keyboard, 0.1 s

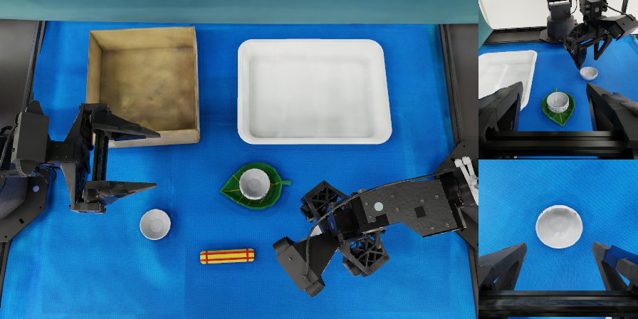R 163 734 83, 0 100 -1, -60 0 80, 70. L -127 582 171, 99 10 0, -1 7 -100, 67. Camera 798, 0 96 28, 100 0 0

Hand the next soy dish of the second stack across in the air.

R> f1 l1 L> a2 r2 s1 k1 l1
